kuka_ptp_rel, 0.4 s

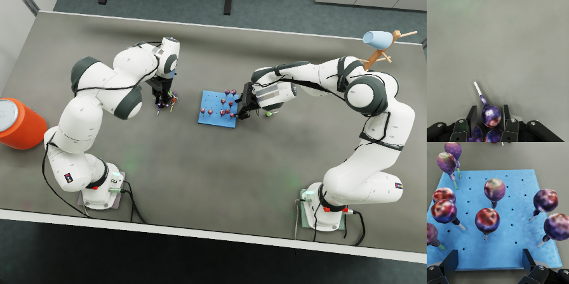R joints -3 42 45 -122 86 174 -142, 430 -83 21, 5 67 -74, 100 -7 1, 84. L joints -55 39 32 -108 -19 107 -155, 415 321 24, -50 24 -83, 58 81 -11, 39. Camera -200 -5 1206, 34 2 -94, 9 -100 2

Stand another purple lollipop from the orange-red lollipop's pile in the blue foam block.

R: GRIP(84.9)
L: PTP_REL {A1 -1.98, A2 1.13, A3 2.07, A4 -0.20, A5 -1.84, A6 0.03, A7 1.22}
L: GRIP(38.9)
